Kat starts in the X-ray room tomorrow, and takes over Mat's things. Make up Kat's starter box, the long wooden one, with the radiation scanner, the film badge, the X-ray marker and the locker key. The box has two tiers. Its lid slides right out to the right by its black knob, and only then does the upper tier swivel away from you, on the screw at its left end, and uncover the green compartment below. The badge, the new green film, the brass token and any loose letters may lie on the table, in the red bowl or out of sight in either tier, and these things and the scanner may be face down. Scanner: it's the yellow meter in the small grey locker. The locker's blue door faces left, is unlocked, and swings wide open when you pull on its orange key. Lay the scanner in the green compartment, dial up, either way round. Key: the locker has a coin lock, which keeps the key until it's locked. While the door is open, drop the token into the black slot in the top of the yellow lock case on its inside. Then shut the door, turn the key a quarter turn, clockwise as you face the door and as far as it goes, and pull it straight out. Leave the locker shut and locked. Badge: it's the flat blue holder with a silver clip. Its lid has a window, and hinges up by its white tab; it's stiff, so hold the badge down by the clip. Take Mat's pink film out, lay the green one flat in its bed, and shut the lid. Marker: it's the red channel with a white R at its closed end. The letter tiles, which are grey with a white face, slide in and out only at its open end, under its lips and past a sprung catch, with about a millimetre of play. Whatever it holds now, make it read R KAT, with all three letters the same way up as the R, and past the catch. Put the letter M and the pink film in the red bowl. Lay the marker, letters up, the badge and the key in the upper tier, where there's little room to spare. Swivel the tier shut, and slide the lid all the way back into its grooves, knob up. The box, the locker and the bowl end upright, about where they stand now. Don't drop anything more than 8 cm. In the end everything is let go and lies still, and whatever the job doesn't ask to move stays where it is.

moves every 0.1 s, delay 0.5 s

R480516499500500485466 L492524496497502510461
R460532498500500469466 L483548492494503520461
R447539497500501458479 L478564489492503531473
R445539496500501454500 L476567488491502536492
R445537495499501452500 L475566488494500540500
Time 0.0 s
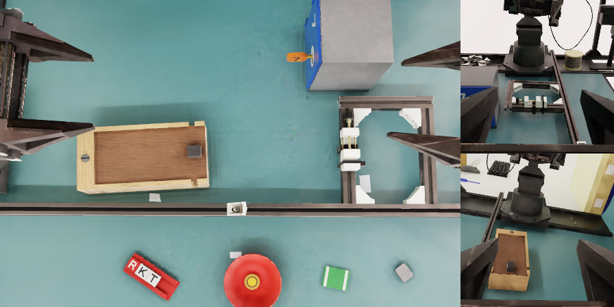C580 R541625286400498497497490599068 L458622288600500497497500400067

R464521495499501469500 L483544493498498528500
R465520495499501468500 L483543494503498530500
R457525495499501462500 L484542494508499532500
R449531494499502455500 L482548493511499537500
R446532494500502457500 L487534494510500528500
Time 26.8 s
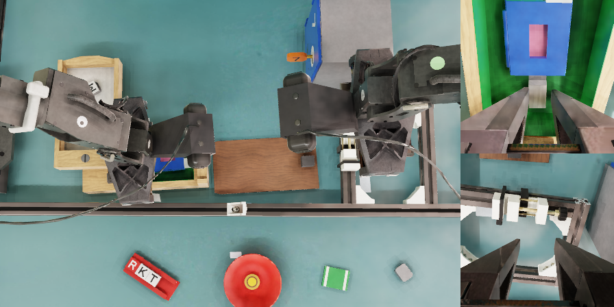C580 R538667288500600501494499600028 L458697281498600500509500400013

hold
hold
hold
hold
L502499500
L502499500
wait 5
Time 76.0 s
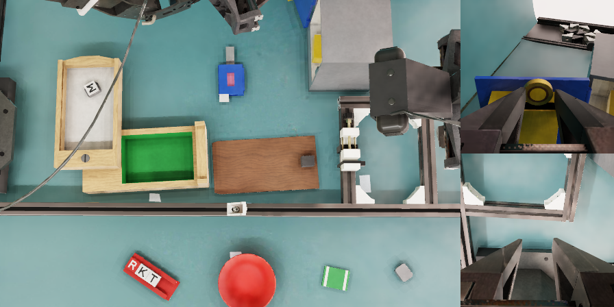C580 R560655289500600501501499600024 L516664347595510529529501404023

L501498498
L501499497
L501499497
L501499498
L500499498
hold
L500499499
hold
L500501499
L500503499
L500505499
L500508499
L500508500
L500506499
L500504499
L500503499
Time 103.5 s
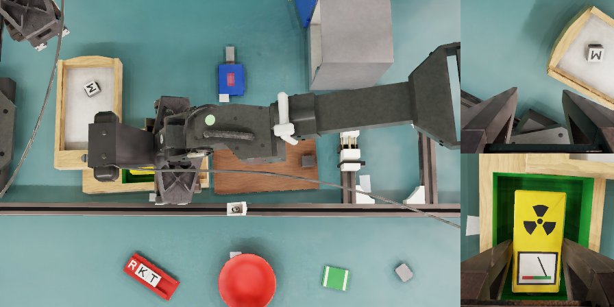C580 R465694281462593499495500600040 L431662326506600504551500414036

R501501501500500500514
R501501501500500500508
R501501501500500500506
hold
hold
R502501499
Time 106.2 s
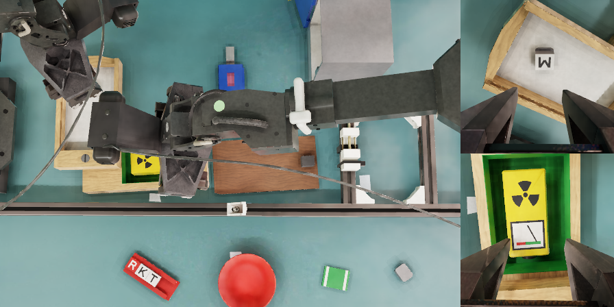C580 R473682286468595500516505599046 L439677309500600499550499413036

R535478548490552497500 L496503499
R534481548491552497500 L498501499
R535483548492552497500
R535485548493552497500
R536486548493552497500
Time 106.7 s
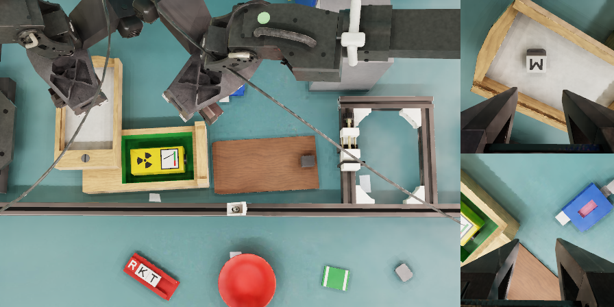C580 R489670308478597505582516556029 L438679308499600499550500414036

R537488550494552497500
R539489551494553497500
R540491552495551497500
R542492553495550496500
R539494550496543497500
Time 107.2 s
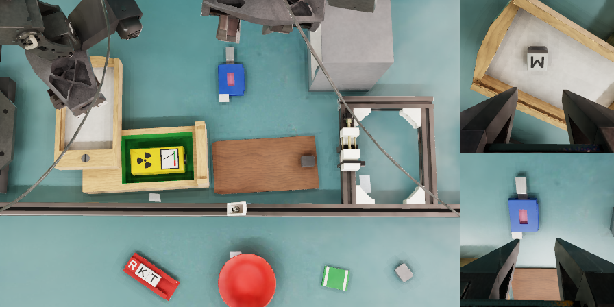C580 R505666328489599505596511476029 L438679308498600499551500414036

R535494547497536497500
R524494534499524499500
R515496524499516499500
R505498513500508500500
R499499506500503500500
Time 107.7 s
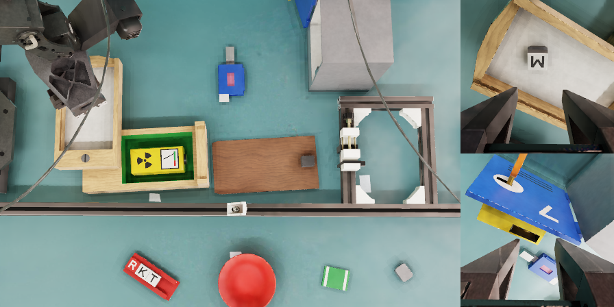C580 R523664349499600501551501414029 L438679308498600499551500414036

R498499504
R498499504
R498501504
R498501504
R499500503
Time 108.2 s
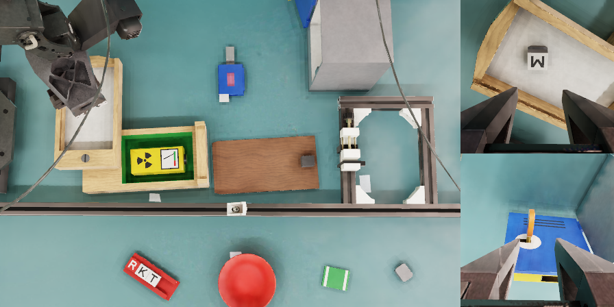C580 R530662358500600499531499405029 L438679308498600499551500414036

R499500503
hold
hold
hold
hold
hold
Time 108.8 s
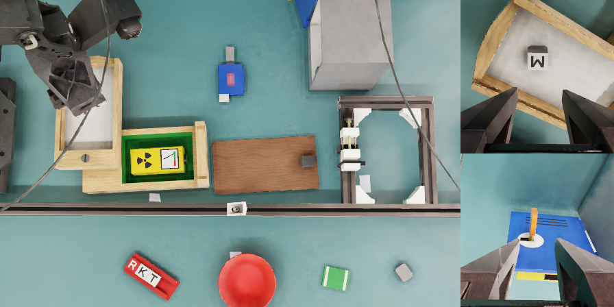C580 R530662359500600500530499405029 L438679308498600499551500414036

L503507502500501499500
L506514504500503499500
L505512504
L502512502
L500512501
L499510501
L499509501
L499509501
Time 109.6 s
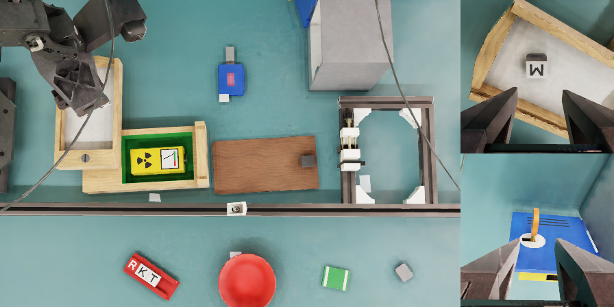C580 R530663359500600499530499405029 L439682308499600500548500412036

L499509501
L499507501
L499507501
L499508501
L499506501
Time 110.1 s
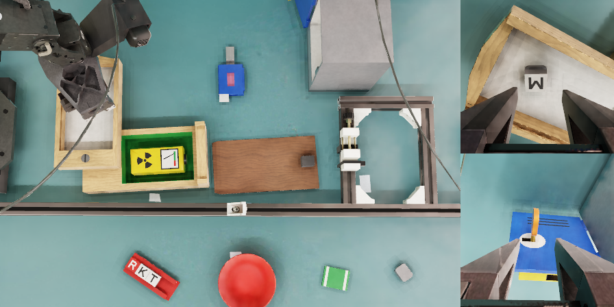C580 R530663359500600499530499405029 L440686308499600500548500412036

L499503501
hold
hold
hold
hold
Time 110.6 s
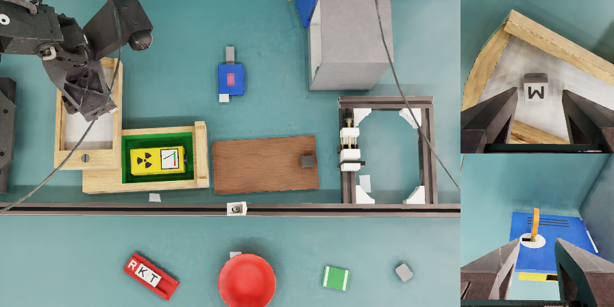C580 R530663359500600499530499405029 L440689309499600500548500412036

L499501500500500500464
L499501501500500500464
L499501501500500500478
L500500501500499500483
L499500501500500501483
L499501500500500501483
hold
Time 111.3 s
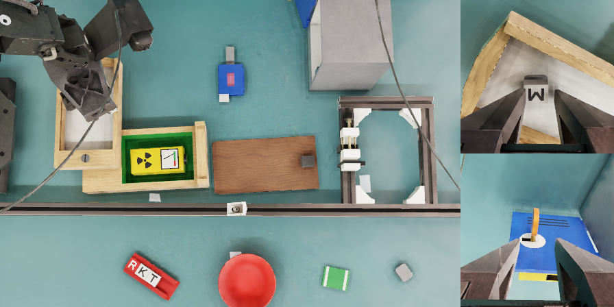C580 R530663359500600499530499405029 L440689308499600499548500412018

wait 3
R498510498500501500500 L500491501
R495519497500502500500 L500481500
R495526496 L509474491500501499490
R497529494499502499500 L522469483501502497490
R498526493 L536473465501507497490
R498524493 L547477451501510498490
R500521494 L552484442500512498490
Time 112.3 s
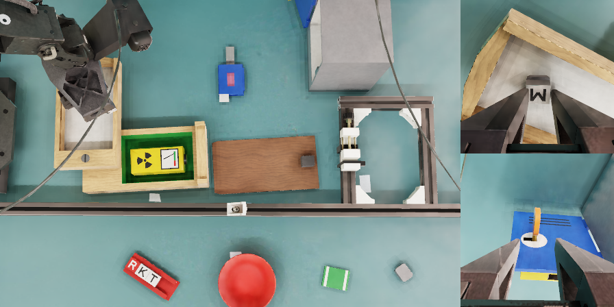C580 R529664360499600500528501404029 L438688308496600498548500412018

R500520495 L552488440500513498490
R500518494 L551491440500514498490
R501516494 L552491439500514498490
R501512494 L552493439500515498490
R501509494 L552494439500514497490
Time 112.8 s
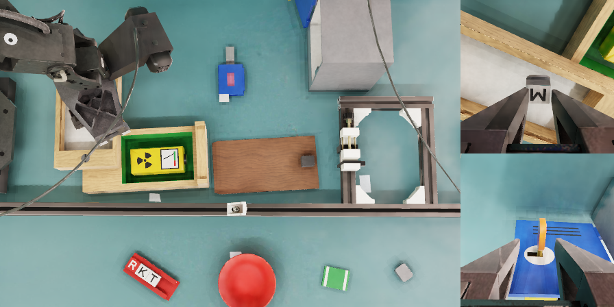C580 R528673360499600501526501403029 L451680294497600500541501409018

R500506494 L552495438499514497490
R500506494 L551496437499514498490
R501505494 L551498437499513497490
R501504496 L550499436499513497490
R500502497 L547502439499511497490
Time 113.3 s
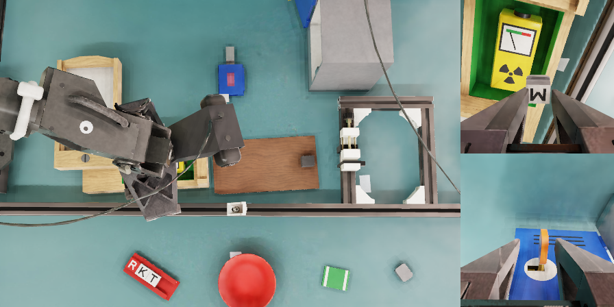C580 R528677360499600501526501403029 L471680270496600501522501402018

L544502443499510497490
L532500457499508497490
L523497470498505496490
L514491481498503496490
L509486488498502496490
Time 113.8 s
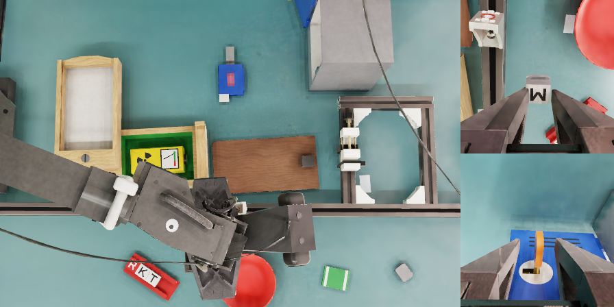C580 R528678358500600500526500404029 L492685246496600501505502400018

L506483490498502496490
L505483491498502496490
L505483491498502496490
L505483491498501496490
L504486493499501497490
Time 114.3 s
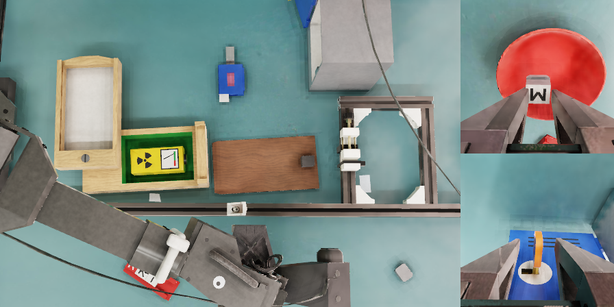C580 R528678358500600500526500404029 L499690236495600502499502400018

L502487494
L501489496
L501492499
L502494501
L502496501
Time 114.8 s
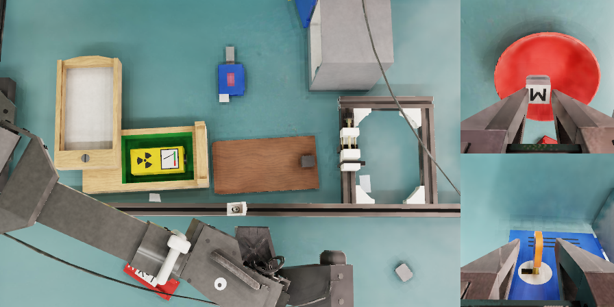C580 R528678358500600500526500404029 L500689235496600501498501400018

L501498501
hold
hold
hold
hold
